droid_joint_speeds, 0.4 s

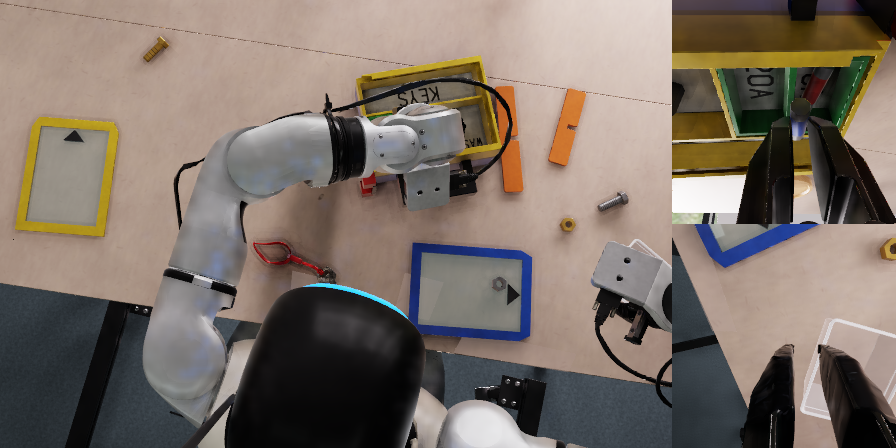R joints -65 -104 74 1 34 1 69, 215 -287 99, 3 26 -97, 99 -16 -1, 15. L joints -100 20 -93 24 10 7 -77, 338 14 83, 26 21 -94, -49 87 6, 9. Camera 56 7 920, 17 6 -98, 30 -95 0

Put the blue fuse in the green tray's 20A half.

[0.00, 0.00, 0.00, 0.00, 0.00, 0.00, 0.00, 0.82, -0.01, -0.01, -0.02, 0.00, 0.00, 0.01, 0.01, 1.00]
